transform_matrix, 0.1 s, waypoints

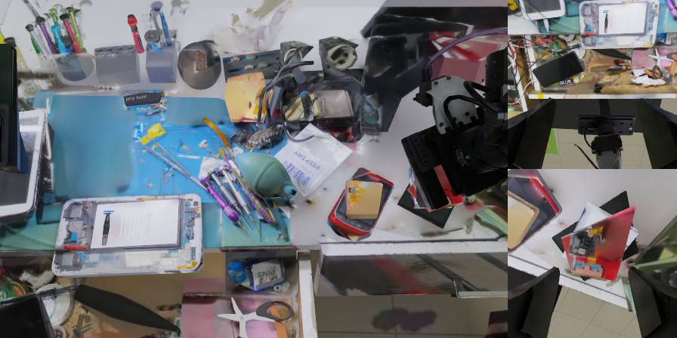R 386 -254 62, 40 20 -89, 42 -91 -2, 75. L 268 273 323, 47 1 -88, 0 -100 -1, 87. Camera -5 -1 721, 54 3 -84, 0 -100 -3
right matrix: 0.812 0.425 0.400 0.386 0.373 -0.905 0.203 -0.254 0.448 -0.016 -0.894 0.062; gripper: 0.075
left matrix: 0.884 0.003 0.468 0.268 0.000 -1.000 0.006 0.273 0.468 -0.005 -0.884 0.323; gripper: 0.087

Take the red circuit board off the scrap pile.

right matrix: 0.815 0.415 0.404 0.388 0.366 -0.910 0.196 -0.255 0.449 -0.012 -0.894 0.053; gripper: 0.070
